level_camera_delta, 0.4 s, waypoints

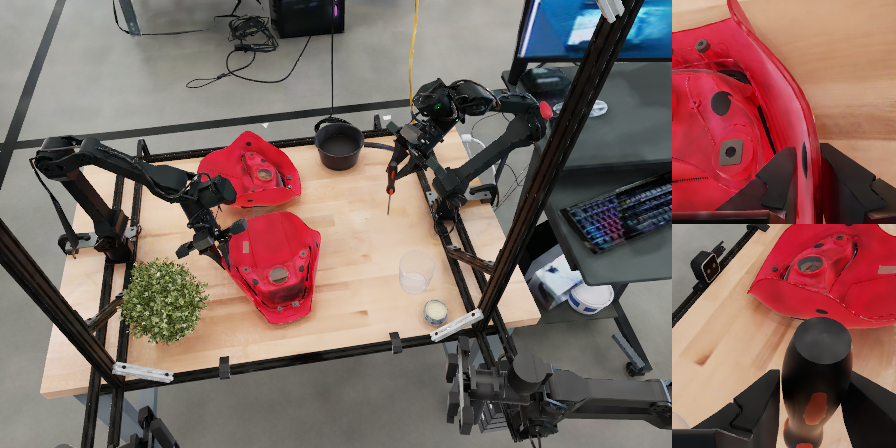R 135 882 849, -68 59 -45, -56 -2 83, 23. L -273 1063 711, 40 76 -52, -92 32 -24, 6. Camera 1172, 0 79 62, 100 0 0

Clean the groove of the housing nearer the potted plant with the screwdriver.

R483503538501520500477 L500500500500500500494
